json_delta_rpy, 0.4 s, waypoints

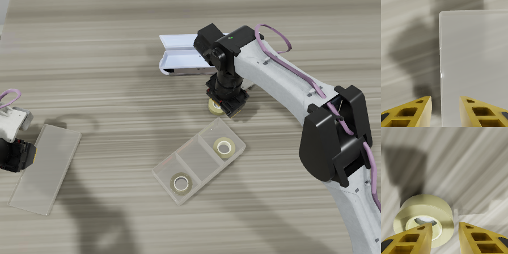R 406 -51 28, -1 -1 -100, -79 -61 2, 24. L 296 430 51, 32 -9 -94, -28 -96 0, 25. Camera 39 51 766, 39 -2 -92, -4 -100 0

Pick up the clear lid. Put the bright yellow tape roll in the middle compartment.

{"right": {"position": {"x": -0.2, "y": 0.9, "z": -7.5}, "rotation": {"roll": 0.6, "pitch": 0.1, "yaw": -0.5}, "grip": 0.25}, "left": {"position": {"x": 2.1, "y": 4.0, "z": -24.6}, "rotation": {"roll": 0.1, "pitch": 0.3, "yaw": -0.7}}}
